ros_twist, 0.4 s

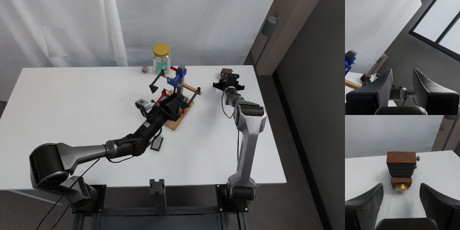R 605 -354 41, 88 -10 -46, -11 -99 -1, 55. L 282 -62 341, 72 -65 22, -62 -48 62, 32. Camera -142 -38 951, 50 -1 -87, -1 -100 1

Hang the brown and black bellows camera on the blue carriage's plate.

right_twist: {linear: {x: 0.033, y: -0.007, z: -0.022}, angular: {x: -0.01, y: 0.02, z: -0.02}}
right_gripper: {position: 0.056}
left_twist: {linear: {x: 0.000, y: 0.000, z: 0.000}, angular: {x: 0.00, y: 0.00, z: 0.00}}
left_gripper: {position: 0.092}
